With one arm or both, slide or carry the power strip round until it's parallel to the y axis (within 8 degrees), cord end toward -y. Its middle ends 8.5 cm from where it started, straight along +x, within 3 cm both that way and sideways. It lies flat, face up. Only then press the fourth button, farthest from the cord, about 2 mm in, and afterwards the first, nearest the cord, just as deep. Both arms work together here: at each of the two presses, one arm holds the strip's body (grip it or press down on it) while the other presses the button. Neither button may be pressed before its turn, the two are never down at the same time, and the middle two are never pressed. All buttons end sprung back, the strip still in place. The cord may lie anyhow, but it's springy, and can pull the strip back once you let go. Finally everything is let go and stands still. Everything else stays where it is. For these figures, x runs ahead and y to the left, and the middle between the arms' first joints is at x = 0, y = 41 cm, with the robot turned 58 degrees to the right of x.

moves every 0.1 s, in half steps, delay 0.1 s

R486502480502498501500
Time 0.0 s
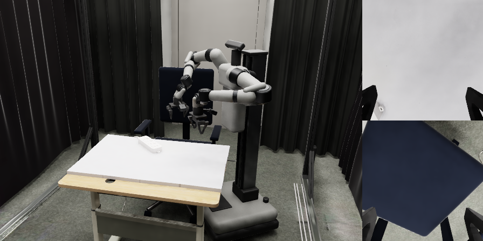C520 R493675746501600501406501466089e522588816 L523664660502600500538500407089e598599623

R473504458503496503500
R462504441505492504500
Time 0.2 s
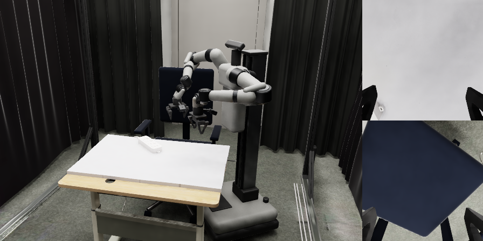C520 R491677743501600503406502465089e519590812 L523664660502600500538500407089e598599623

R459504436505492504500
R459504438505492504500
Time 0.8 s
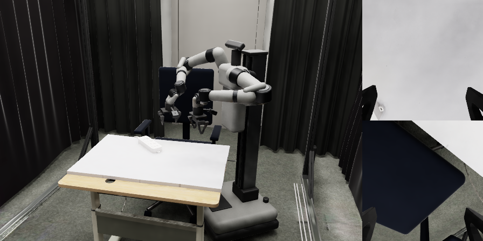C520 R478678725496600508408500460089e507596794 L523664660502600500538500407089e598599623

R464506436504490501500
R464504436505490504500
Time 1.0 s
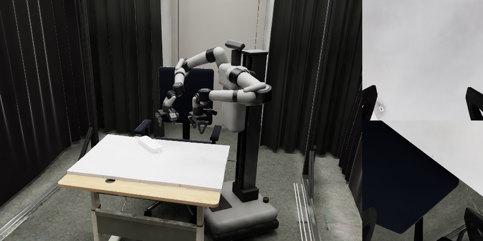C520 R475680721496599510409501458089e505597789 L523664660502600500538500407089e598599623

R463502433505490504500
R463502433503490503500
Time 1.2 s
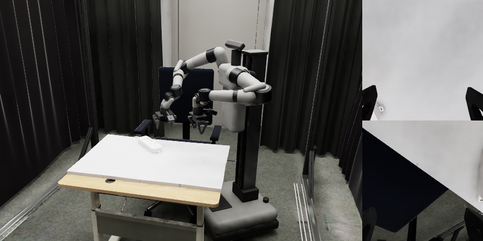C520 R471680716495599512410500456089e503598783 L523664660502600500538500407089e598599623

R462502435503492503500
R462502435505492504500
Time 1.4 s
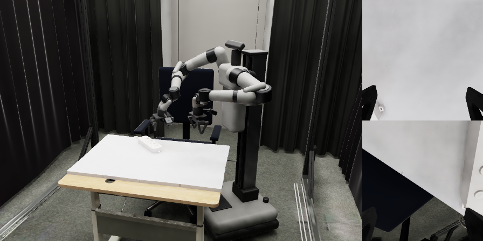C520 R466681708493599514411500454089e502600774 L523664660502600500538500407089e598599623

R463502433505490504500
R463502431504490501500
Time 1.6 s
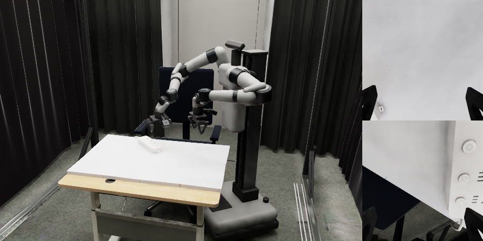C520 R463682704492598516412500452089e501601769 L523664660502600500538500407089e598599623

R466502436504492501500
R470504442503492503500
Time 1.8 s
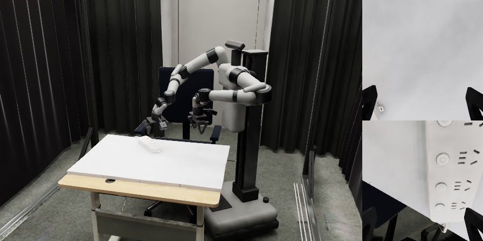C520 R458682697490598517413500450089e501602761 L523664660502600500538500407089e598599623

R480506450504492501500
R485504460503494499500
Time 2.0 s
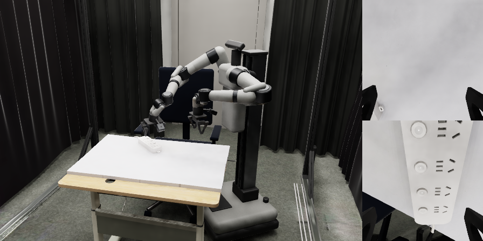C520 R454683691488598518415499448089e502603754 L523664660502600500538500407089e598599623

R489500472
R490502479502496501500
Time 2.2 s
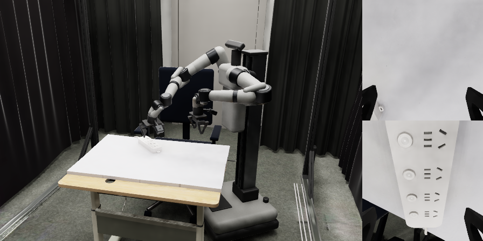C520 R453683688488598518415500447089e503604750 L523664660502600500538500407089e598599623

R490502481
R494502483e509492469
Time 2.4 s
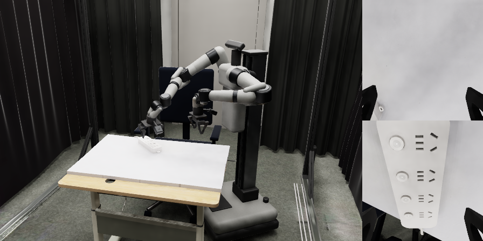C520 R452683687487597519415500447089e503604748 L523664660502600500538500407089e598599623

R495500485e508490473
R493498485501496503500
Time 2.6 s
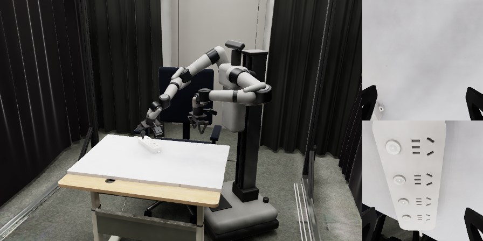C520 R451684686489597520415501447089e504604745 L523664660502600500538500407089e598599623

R493498485
R493498485
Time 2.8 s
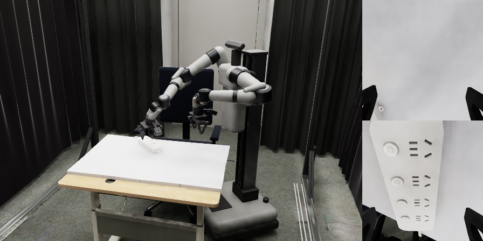C520 R451684685488597521416502446089e505603743 L523664660502600500538500407089e598599623

R490496488
R490498488
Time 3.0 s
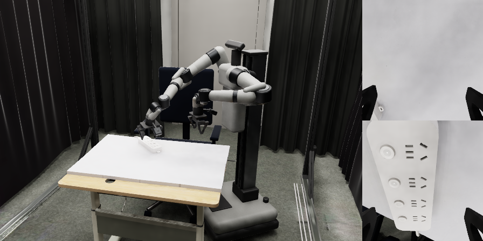C520 R450684684488597521416501446089e506603741 L523664660502600500538500407089e598599623

R495500492
R498500493
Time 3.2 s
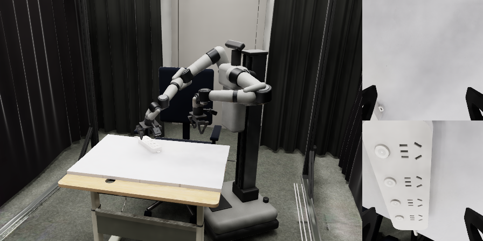C520 R450684683488597521416501446089e506603740 L523664660502600500538500407089e598599623

hold
hold
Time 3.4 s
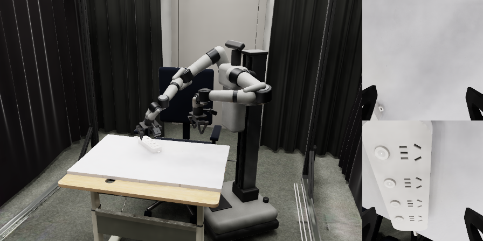C520 R450684683488597521416501446089e506603740 L523664660502600500538500407089e598599623

hold
hold
hold
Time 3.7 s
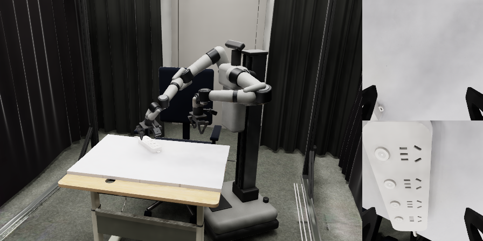C520 R450684683488597521416501445089e506603740 L523664660502600500538500407089e598599623

hold
hold
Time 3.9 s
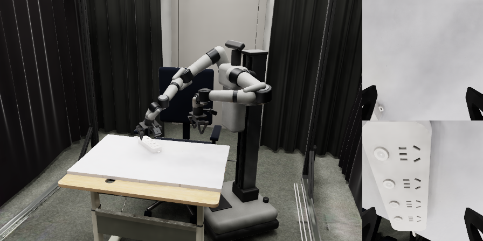C520 R450684683487597520416500445089e506603740 L523664660502600500538500407089e598599623

hold
R509514512
R520526522
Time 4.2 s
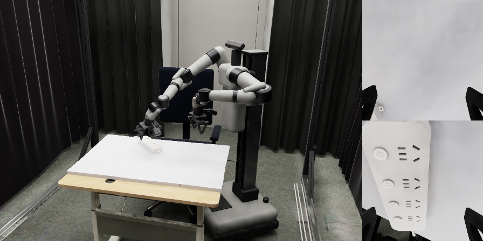C520 R450684683487597520417500445089e506603741 L523664660502600500538500407089e598599623

R520544526
R513548524
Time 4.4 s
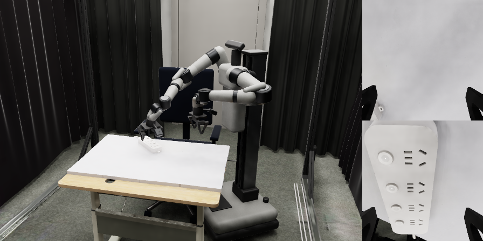C520 R451686684486597519417499444089e505605743 L523664660502600500538500407089e598599623

R511542517
R510534512
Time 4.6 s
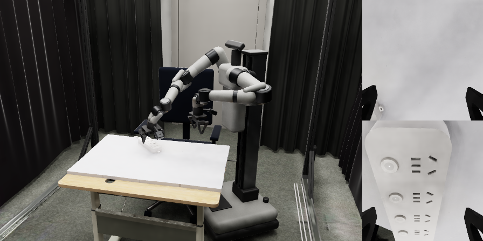C520 R453691685486597519417500444089e505607744 L523664660502600500538500407089e598599623

R507524511
R504520508
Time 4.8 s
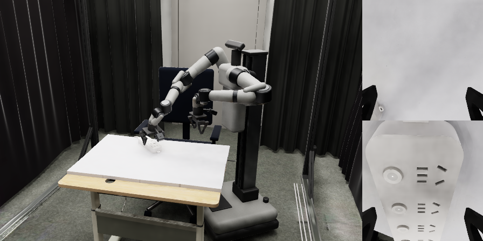C520 R454694686487597519417500444089e505608744 L523664660502600500538500407089e598599623

R500518506
R501516504
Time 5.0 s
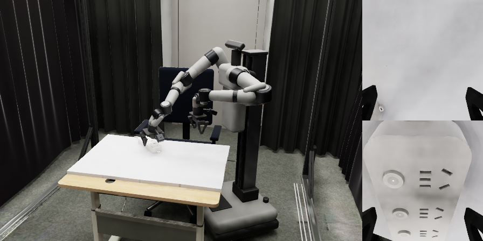C520 R453696687487597520417500445089e506609744 L523664660502600500538500407089e598599623

R503512497
R502510494
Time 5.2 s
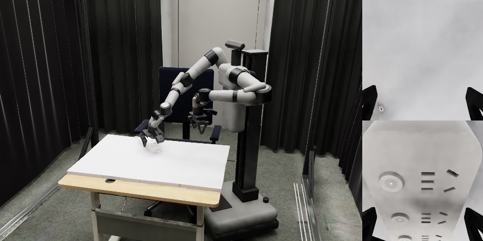C520 R453697688487597521416500445089e506610744 L523664660502600500538500407089e598599623

R501510496
R503510497
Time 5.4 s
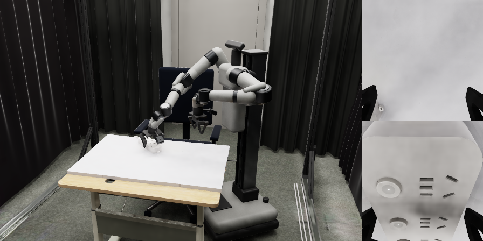C520 R453698688487597521416500445089e506611743 L523664660502600500538500407089e598599623

R503510497
R503506497500500500460
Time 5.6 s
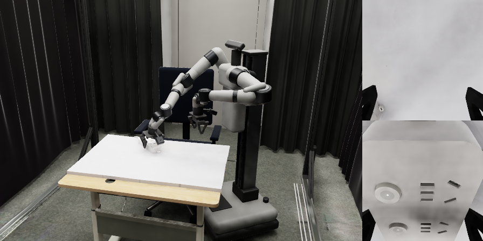C520 R453699688487597521416500445089e506611743 L523664660502600500538500407089e598599623

R501502498500500500460
R501498498500500500460
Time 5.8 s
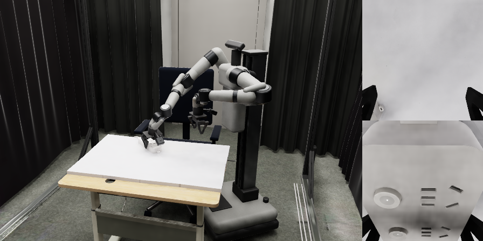C520 R453700688487597521416500445069e506612742 L523664660502600500538500407089e598599623

R501498498500500500460
R501498498500500500460
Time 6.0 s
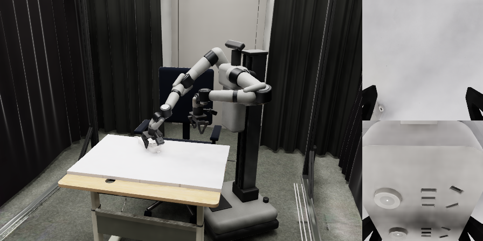C520 R453700688487597521416500446069e507612742 L523664660502600500538500407089e598599623

R501498498500500500460
hold
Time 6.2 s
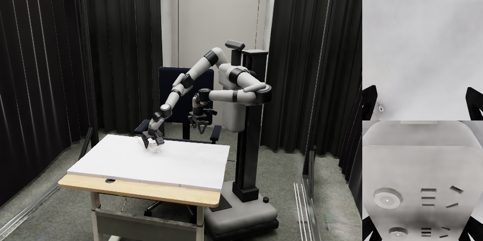C520 R453700688487597521416500446069e507612742 L523664660502600500538500407089e598599623

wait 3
R501492496
R501484496500496500490
R502484490500484500490
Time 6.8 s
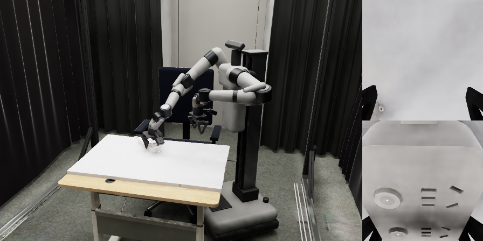C520 R453700688487597520416500445069e506611743 L523664660502600500538500407089e598599623

R500486487500474500490
R501492485501468498490
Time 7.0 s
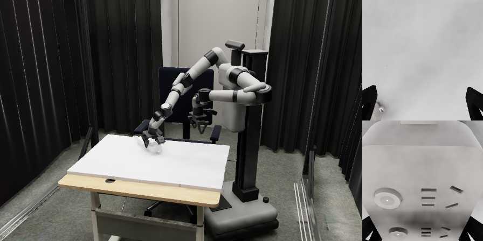C520 R454698686485597519420500440069e506611743 L523664660502600500538500407089e598599623

R500494483500464500490
R497494478499460502490
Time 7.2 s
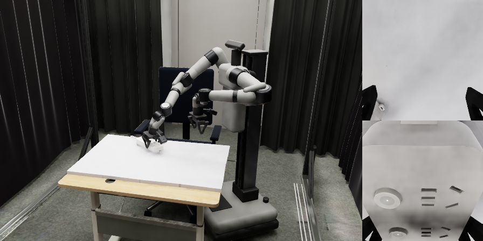C520 R454698685485597518428501431069e505610745 L523664660502600500538500407089e598599623

R496494475499460502490
R498492471497460501490
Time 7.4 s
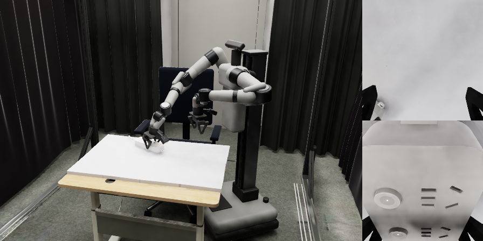C520 R454698684483597517437502422069e505609745 L523664660502600500538500407089e598599623

R499492468497460503490
R498494471497460503490
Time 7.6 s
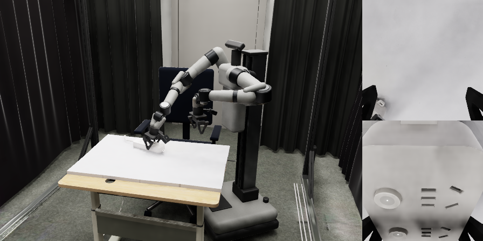C520 R454698682481597514449502414069e505609745 L523664660502600500538500407089e598599623

R495494473497460501490
R500492466497458501490
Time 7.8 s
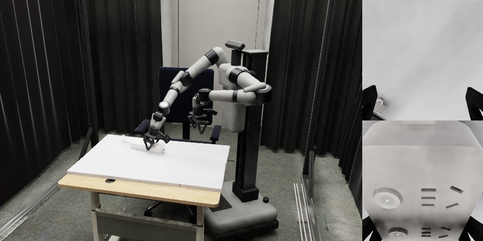C520 R453699681479597512461502408069e505608745 L523664660502600500538500407089e598599623

R498490465495460502490
R499492468496460501490
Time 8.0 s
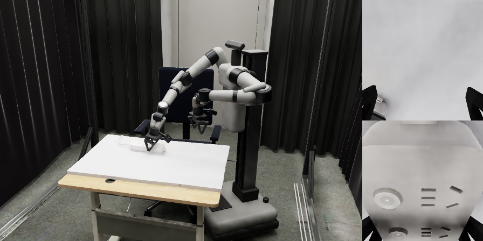C520 R453699679477597508477503403069e505608744 L523664660502600500538500407089e598599623

R501490462496460501490
R504490459496460501490
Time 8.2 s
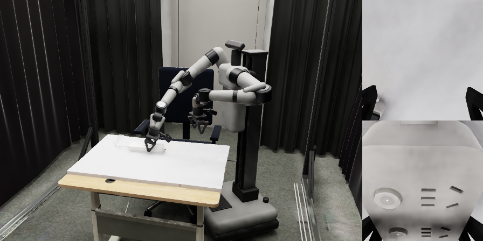C520 R452699677476597505488502401069e506608742 L523664660502600500538500407089e598599623

R502492467496462501490
R504492472496476501490
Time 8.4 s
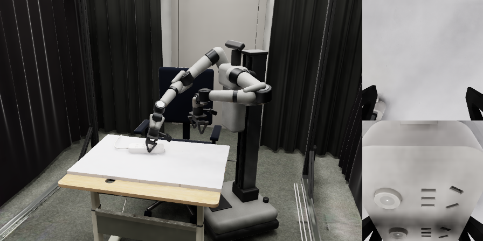C520 R451699676475597502501503400069e507607739 L523664660502600500538500407089e598599623

R512492466494482498490
R508494473496480499490
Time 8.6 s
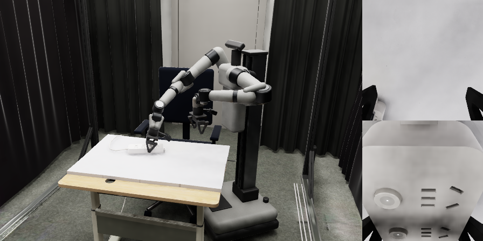C520 R452698672476597499510501401069e508607736 L523664660502600500538500407089e598599623

R503498486498494499490
R508498484496508499490
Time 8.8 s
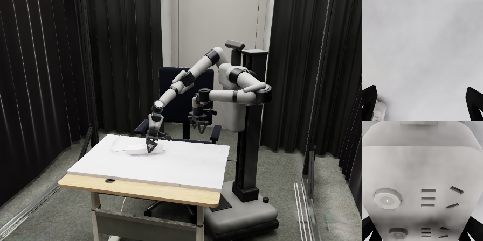C520 R451699673475597499513502401069e508606735 L523664660502600500538500407089e598599623

R510496478496520499490
R507494481498526499490
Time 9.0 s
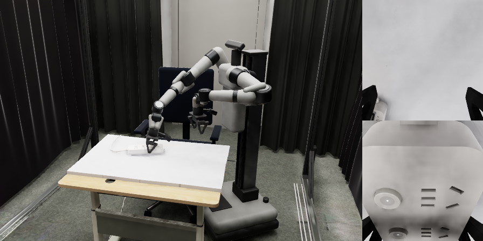C520 R451699672476597499508501400069e509607735 L523664660502600500538500407089e598599623

R507498486498528499490
R506500489498528499490e501510503
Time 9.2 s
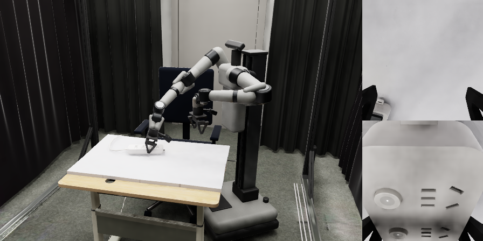C520 R452698670476597501496500400069e509607734 L523664660502600500538500407089e598599623

R504502495500524500490
R503504499500518500490
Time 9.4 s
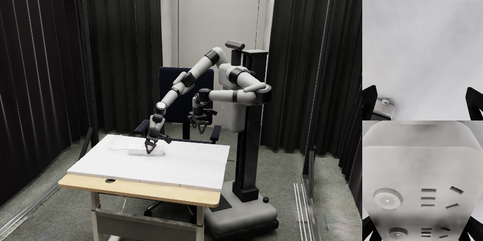C520 R453699669475597503488500401069e509608734 L523664660502600500538500407089e598599623

R499506502501510498490
R502508501
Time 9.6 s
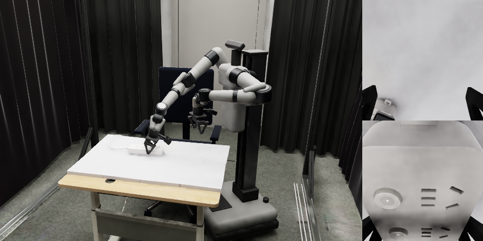C520 R452699669476597504484500401069e509608734 L523664660502600500538500407089e598599623

R500504500500502500522
R499502502500500500522
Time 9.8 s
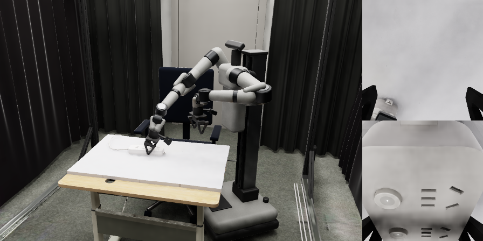C520 R453700669477597504483500401070e510609733 L523664660502600500538500407089e598599623

R499500504500500500519
R499500504
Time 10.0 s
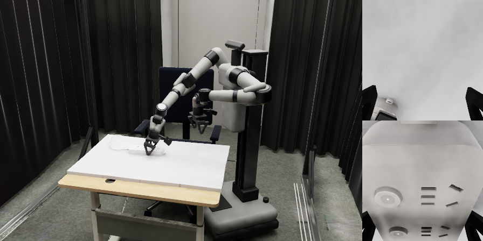C520 R453700669476597504483500401088e510609733 L523664660502600500538500407089e598599623

hold
R498500506
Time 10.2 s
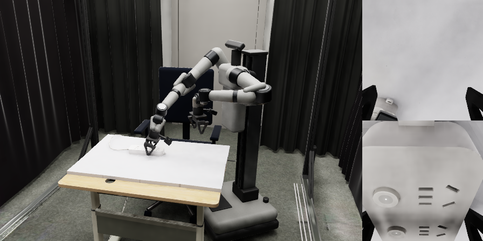C520 R453700669476597504484500401089e510609733 L523664660502600500538500407089e598599623

R498500506
hold
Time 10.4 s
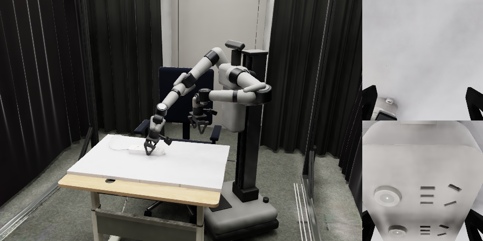C520 R453700669476597504484500401089e510609733 L523664660502600500538500407089e598599623

hold
hold
